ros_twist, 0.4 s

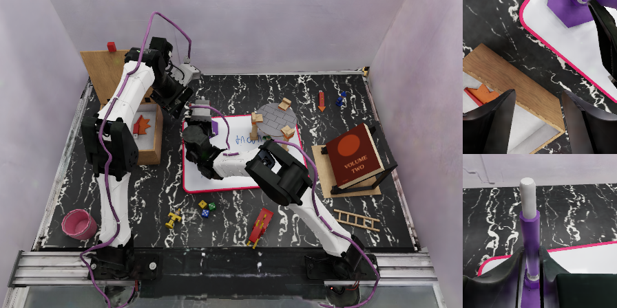R 470 95 114, 100 -8 0, -8 -100 1, 14. L 458 198 144, 23 -24 -94, -71 -71 1, 53. Camera -168 12 930, 51 -1 -86, 0 -100 1

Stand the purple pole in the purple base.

right_twist: {linear: {x: -0.001, y: 0.001, z: -0.004}, angular: {x: 0.00, y: 0.00, z: 0.00}}
right_gripper: {position: 0.000}
left_twist: {linear: {x: 0.000, y: 0.000, z: 0.000}, angular: {x: 0.00, y: 0.00, z: 0.00}}
left_gripper: {position: 0.054}
